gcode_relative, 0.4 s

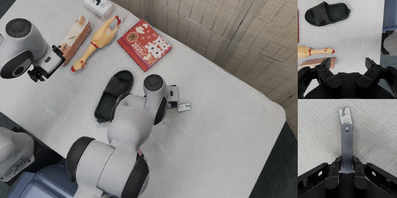R 536 -133 49, 7 -9 -99, -76 -65 0, 26. L 330 251 300, -1 2 -100, -100 0 1, 85. Camera 211 -320 1425, 22 17 -96, 62 -78 0

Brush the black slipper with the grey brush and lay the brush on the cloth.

T1 G91 G1 X-1.4 Y1.5 Z-8.2 A-0.1 B-0.2 C0.1 S55.2
